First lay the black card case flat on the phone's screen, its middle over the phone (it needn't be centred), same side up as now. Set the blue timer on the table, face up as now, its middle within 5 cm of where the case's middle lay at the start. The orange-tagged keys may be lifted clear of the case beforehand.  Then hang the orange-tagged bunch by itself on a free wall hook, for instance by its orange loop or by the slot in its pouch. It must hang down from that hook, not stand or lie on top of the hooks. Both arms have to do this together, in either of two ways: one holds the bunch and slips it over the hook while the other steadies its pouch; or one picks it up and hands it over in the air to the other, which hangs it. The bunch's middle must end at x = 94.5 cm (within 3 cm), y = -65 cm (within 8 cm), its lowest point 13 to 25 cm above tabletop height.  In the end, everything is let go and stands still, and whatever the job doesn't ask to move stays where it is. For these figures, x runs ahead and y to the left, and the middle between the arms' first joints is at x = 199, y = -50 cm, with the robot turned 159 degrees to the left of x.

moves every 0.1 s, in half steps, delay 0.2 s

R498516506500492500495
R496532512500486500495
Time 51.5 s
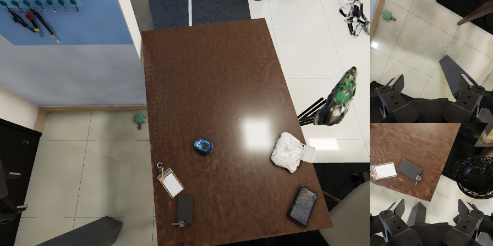C572 R506636199499600499545499411085 L388636244500600498547499412085

R494564523500470500495
R491584530500460500500
R489614541500446500500
R487628547499440502500
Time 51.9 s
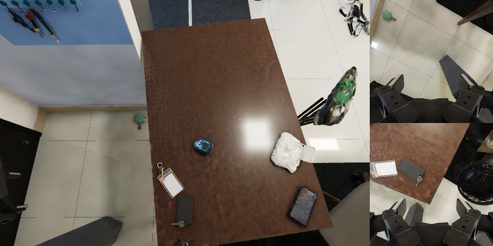C572 R506645203500600499559499419080 L388636244500600498547499412085

R486640549499436502500
R486640549499434502500
R484638547500436500500
R484636547500436500500
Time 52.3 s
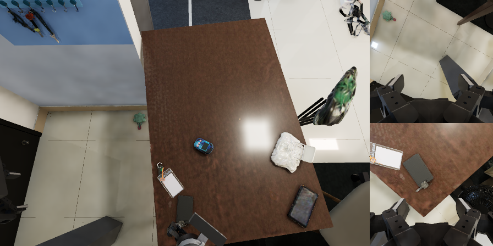C572 R504668212500600500585500448080 L388636244500600498547499412085

R484620540500444500500
R486606534499452502500
R490574522499466502500
R491556513499476502500
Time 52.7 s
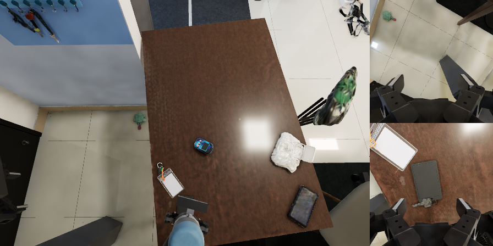C572 R502690221501600501598499481080 L388636244500600498547499412085

R493528503499488502500
R494516498
R495504497
R495504497
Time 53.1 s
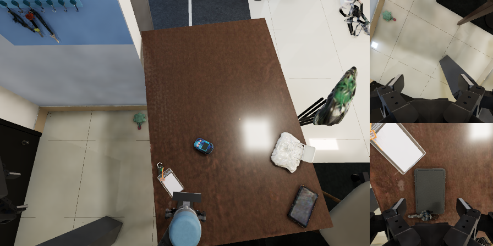C572 R501697223500600500600500492080 L388636244500600498547499412085

R495504497
R497502498
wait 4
R500518500
R500536500
R500554500
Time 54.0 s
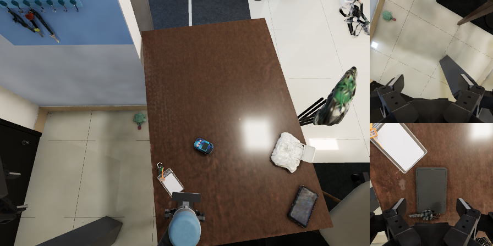C572 R501697223500600500600500492080 L388636244500600498547499412085

R498560499
R498548499
R498534499
R500514500
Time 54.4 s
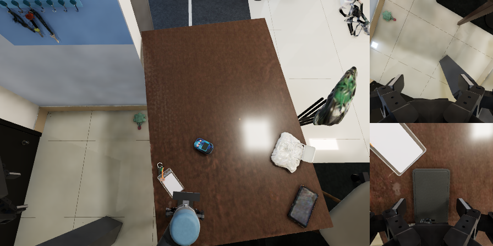C572 R501707223500600500600500492080 L388636244500600498547499412085

R501508498
hold
hold
R500500500500500500473
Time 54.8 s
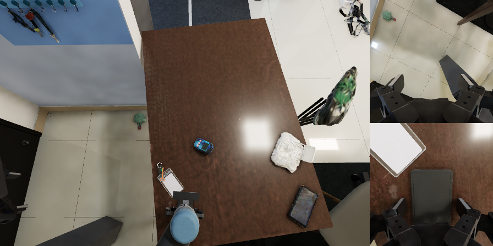C572 R501709222500600500600500492080 L388636244500600498547499412085

R500498500500500500473
R500496500500500500475
R500494500500500500491
R500496500501500498492
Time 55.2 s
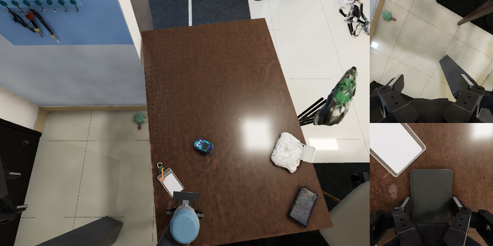C572 R501709222500600500600500492061 L388636244500600498547499412085

R502496501501500498492
R502496501501500498492
R502496501
R502496501
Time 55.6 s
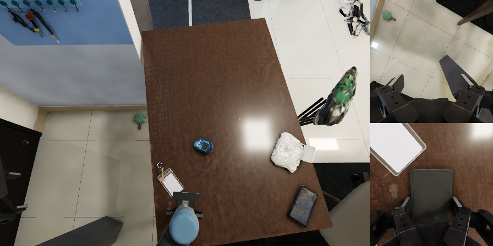C572 R501709222500600500600500492061 L388636244500600498547499412085

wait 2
R502484501
R502466501
R502432501
R502410501
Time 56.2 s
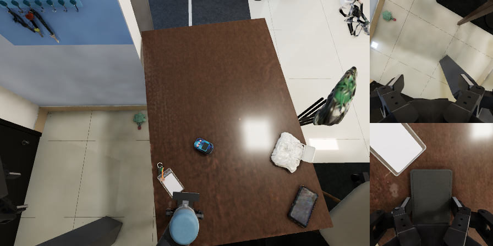C572 R501706222500600500600500492061 L388636244500600498547499412085

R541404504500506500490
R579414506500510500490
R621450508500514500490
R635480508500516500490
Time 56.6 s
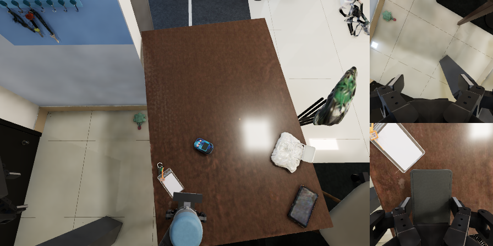C572 R507691223500600500599500489061 L388636244500600498547499412085

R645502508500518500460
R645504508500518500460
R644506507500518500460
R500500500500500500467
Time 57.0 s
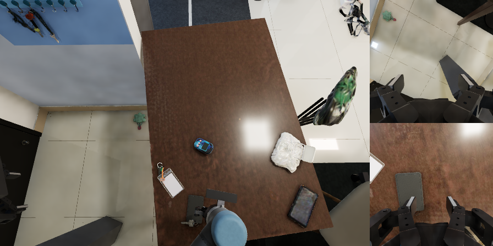C572 R532688224500600500598500479033 L388636244500600498547499412085

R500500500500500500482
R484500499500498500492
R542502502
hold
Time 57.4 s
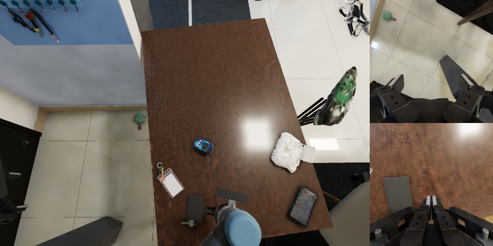C572 R539687225501600501597499476001 L388636244500600498547499412085

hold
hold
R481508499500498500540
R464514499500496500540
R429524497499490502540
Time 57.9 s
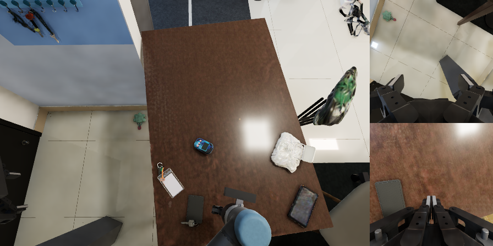C572 R538688225501600500597499476002 L388636244500600498547499412085

R409530498499488502540
R393534497499486502540
R395534498500488500540
R419524498500490500528
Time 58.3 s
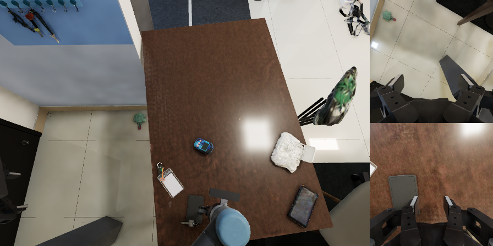C572 R523693224500600500598500482053 L388636244500600498547499412085

R443518497500494500515
R474508499
R488504499
hold
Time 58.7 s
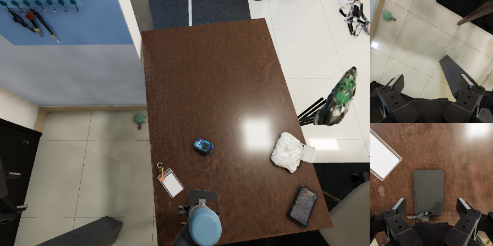C572 R512697224500600500599500487080 L388636244500600498547499412085

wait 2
R499512497
R499522494
R497542493
R498552492
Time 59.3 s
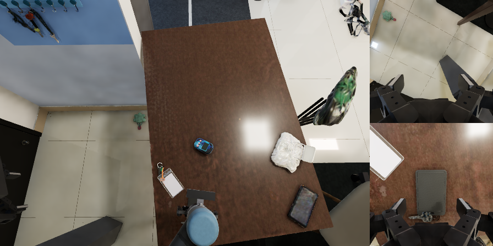C572 R512698224500600500599500487080 L388636244500600498547499412085

R497554493
R499546494
R498534499
R499526497
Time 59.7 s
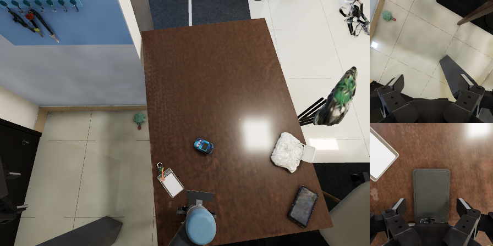C572 R511706223500600500599500487080 L388636244500600498547499412085

R499516497
R499510497
R498504499
R498504499
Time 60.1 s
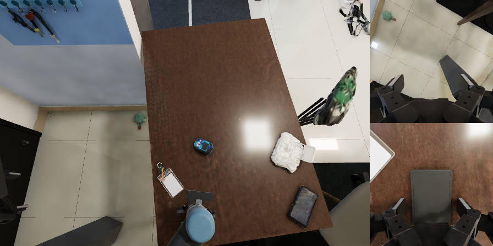C572 R511709223500600500599500487080 L388636244500600498547499412085

R498504499
hold
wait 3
R500498500500500500473
R500498500500500500473
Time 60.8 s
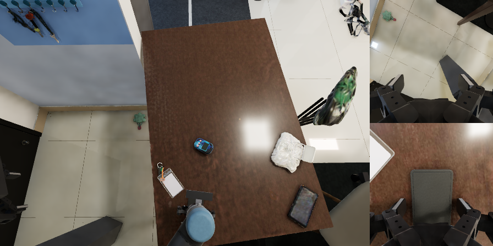C572 R511710223500600500599500487080 L388636244500600498547499412085

R500496500500500500474
R500494500500500500490
R500494500500500500491
R502496501500500500491
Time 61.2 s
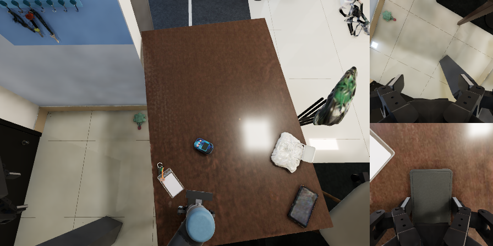C572 R511709223500600499599500487061 L388636244500600498547499412085

R502496501500500500491
R502496501
hold
hold
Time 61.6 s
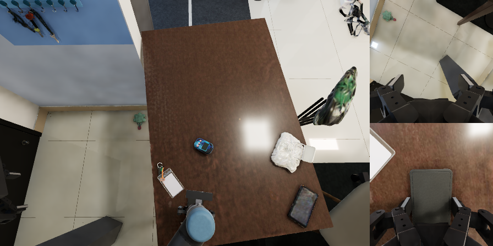C572 R511709223499600499599501487061 L388636244500600498547499412085

hold
R502482501
R502466501
R502430501
R503410499
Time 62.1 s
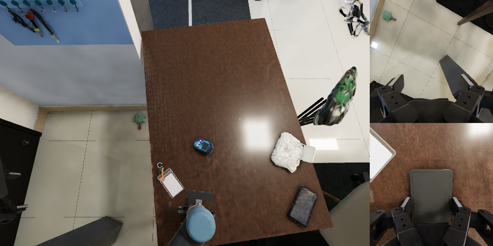C572 R511706223499600499599500487061 L388636244500600498547499412085

R544404503501506498490
R583416506501510498490
R626452507500516500490
R638482508500516500490
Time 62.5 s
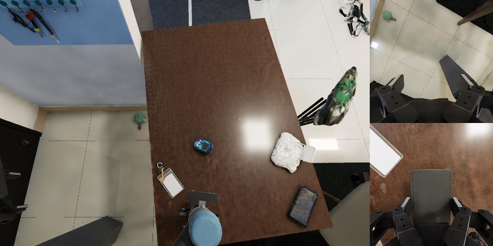C572 R518691223500600499599500484061 L388636244500600498547499412085

R646506506500518500490
R645508508500518500490
R646508506500518500490
R645508508499518502490
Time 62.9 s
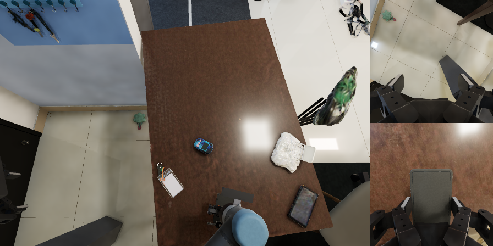C572 R544688225500600500596500473061 L388636244500600498547499412085

R645510508499518502490
R645510508499518502490
R645512508500518500490
R645512508499518502490
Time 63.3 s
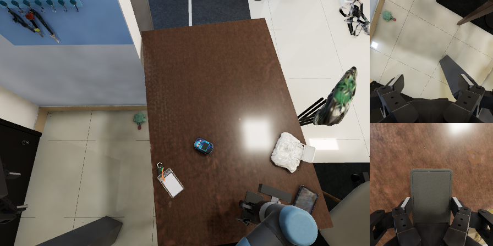C572 R571689227500600500593500463061 L388636244500600498547499412085

R644512507499518502490
R642512506499518502490
R625512506500516500490
R608512506499514502490
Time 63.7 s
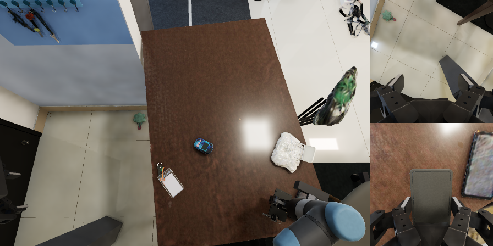C572 R597689228500600500588500453061 L388636244500600498547499412085

R574512502499508502490
R552512502499506502490
R523510499
R510508500
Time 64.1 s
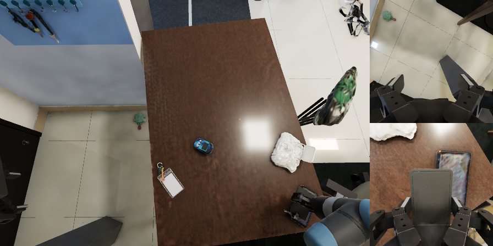C572 R613690229500600500585500447061 L388636244500600498547499412085

R499508497
R498508499
R498508499
R498508499
R498506499
R498504499
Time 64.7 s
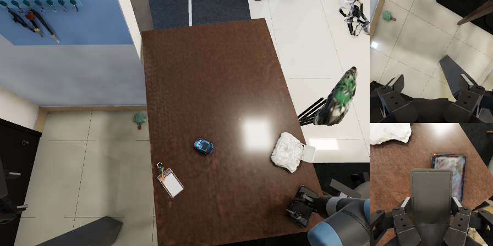C572 R614690229500600500584500446061 L388636244500600498547499412085

R498504499
hold
hold
hold
hold
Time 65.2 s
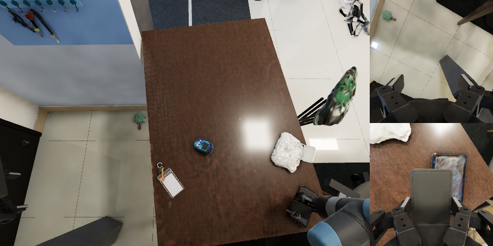C572 R614691229500600500584500446061 L388636244500600498547499412085

R512512496
R523522491
R545540485
R558550479500502500490
R547556484
R526554491
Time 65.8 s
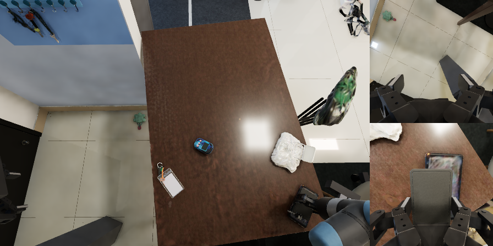C572 R621698227499600499584500446061 L388636244500600498547499412085

R508538498
R506526499
R503510499
R501504498
